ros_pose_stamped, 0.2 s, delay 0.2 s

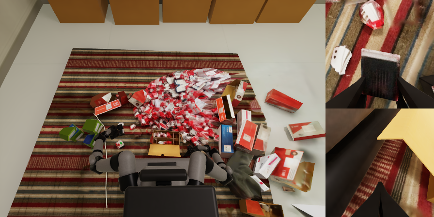R 230 -177 62, -33 82 -48, 93 37 -1, 0. L 437 357 52, 29 -44 -85, -92 -38 -11, 36. Camera -92 9 1460, 47 -1 -88, -1 -100 1
right_pose: {position: {x: 0.2304, y: -0.1774, z: 0.0618}, orientation: {x: -0.483, y: -0.710, z: -0.285, w: 0.425}}
right_gripper: {position: 0.0000}
left_pose: {position: {x: 0.4366, y: 0.3571, z: 0.0521}, orientation: {x: 0.792, y: -0.547, z: 0.253, w: 0.105}}
left_gripper: {position: 0.0365}

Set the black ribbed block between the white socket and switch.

right_pose: {position: {x: 0.2303, y: -0.1775, z: 0.0617}, orientation: {x: -0.483, y: -0.710, z: -0.285, w: 0.425}}
right_gripper: {position: 0.0001}
left_pose: {position: {x: 0.4400, y: 0.3551, z: 0.0504}, orientation: {x: 0.790, y: -0.546, z: 0.259, w: 0.106}}
left_gripper: {position: 0.0682}
